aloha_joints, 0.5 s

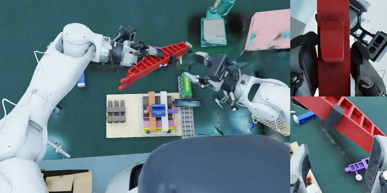R joints 23 -25 -46 -114 -17 -4 -21, 455 -109 324, 56 81 -16, 83 -55 8, 60. L joints 18 -65 -19 -56 -66 19 -70, 482 -11 328, -16 -97 -21, 41 -25 88, 28. Camera 170 52 1050, 26 -2 -97, -7 -100 0
[0.307, -1.127, -0.338, -0.979, -1.148, 0.334, -1.216, 0.23, 0.409, -0.438, -0.803, -1.981, -0.292, -0.076, -0.370, 0.50]

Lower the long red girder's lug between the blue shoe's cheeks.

[0.368, -1.164, -0.371, -0.903, -1.319, 0.562, -1.233, 0.00, 0.354, -0.498, -0.770, -1.767, -0.644, -0.182, -0.545, 0.50]
